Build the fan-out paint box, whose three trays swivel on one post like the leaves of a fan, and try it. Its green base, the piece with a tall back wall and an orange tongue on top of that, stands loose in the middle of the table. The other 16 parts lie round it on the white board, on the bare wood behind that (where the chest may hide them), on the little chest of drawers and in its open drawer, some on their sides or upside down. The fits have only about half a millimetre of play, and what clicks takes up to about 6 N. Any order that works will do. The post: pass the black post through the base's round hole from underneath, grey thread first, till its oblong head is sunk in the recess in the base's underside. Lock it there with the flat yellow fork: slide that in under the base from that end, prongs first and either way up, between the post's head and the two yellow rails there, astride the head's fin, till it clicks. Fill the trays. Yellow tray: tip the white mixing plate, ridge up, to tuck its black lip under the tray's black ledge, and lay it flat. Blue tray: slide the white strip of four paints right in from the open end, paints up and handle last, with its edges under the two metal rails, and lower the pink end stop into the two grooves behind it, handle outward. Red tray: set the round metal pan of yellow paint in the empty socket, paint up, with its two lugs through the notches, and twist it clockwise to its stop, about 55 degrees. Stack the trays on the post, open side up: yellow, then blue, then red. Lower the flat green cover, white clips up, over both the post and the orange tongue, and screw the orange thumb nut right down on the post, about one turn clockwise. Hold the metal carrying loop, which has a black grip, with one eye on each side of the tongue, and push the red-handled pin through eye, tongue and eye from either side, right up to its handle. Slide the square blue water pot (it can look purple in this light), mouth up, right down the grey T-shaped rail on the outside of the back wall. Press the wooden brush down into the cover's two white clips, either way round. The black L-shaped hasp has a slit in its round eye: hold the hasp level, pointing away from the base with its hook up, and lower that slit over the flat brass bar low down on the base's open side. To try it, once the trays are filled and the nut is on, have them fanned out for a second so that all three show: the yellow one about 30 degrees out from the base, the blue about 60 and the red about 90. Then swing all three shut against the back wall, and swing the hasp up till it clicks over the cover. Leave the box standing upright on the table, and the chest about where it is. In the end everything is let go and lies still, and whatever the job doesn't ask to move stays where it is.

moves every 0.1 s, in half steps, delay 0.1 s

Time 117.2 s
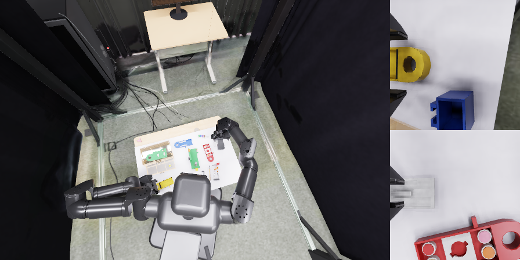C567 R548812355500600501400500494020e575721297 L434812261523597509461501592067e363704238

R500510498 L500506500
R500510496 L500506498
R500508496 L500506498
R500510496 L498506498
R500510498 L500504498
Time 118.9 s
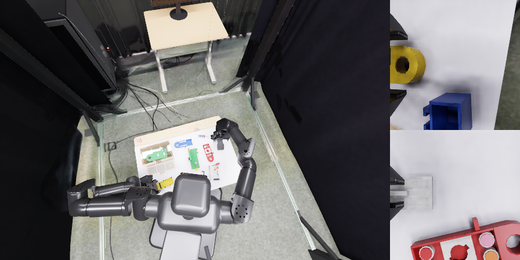C567 R548815355500600501400500494020e574722297 L434815261523597509461501592067e363706240

R502504496
R502504498
R500504498
R500504496
R500504496
R500504496
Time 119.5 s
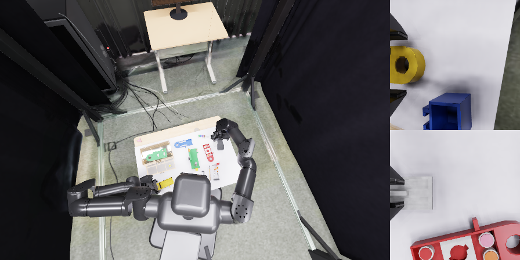C567 R548815355500600501400500494020e574722297 L434815261523597509461501592067e363706240

R500504498
R500504498500498500480 L500500500500500498460
R500504496500498500480 L500500500500500498460
R500502496498500500489 L498502500500500500460
L498502500500500502460
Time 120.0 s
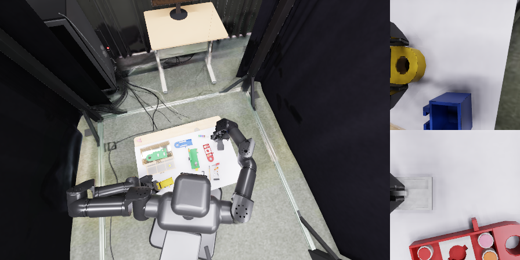C567 R548815355500600501400500493005e574722297 L434815261524597510461500592052e363705239

L498502498500500502460
L498502500500502500460
L498502500
L498502500
L498502500
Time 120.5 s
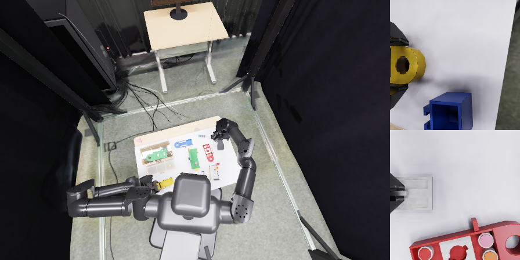C567 R548815355500600500400500493005e573722297 L434815261524596510462500592052e363705239

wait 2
L502490502500498502490
L508480505500496502490
L513472511500496500490
L513470513500496500490
L511472513502496500490
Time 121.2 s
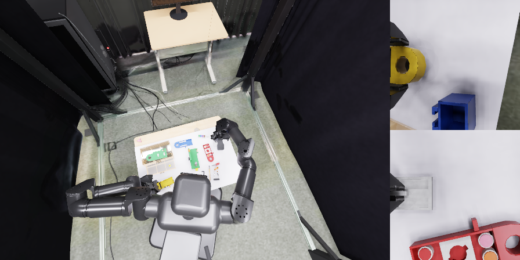C567 R548815355500600500400500493005e573722297 L435811262523597509458501591052e363705240

L511476511
L515482513500494500490
L520486518500492500490
L524488524502492500490
L522488522502492500490
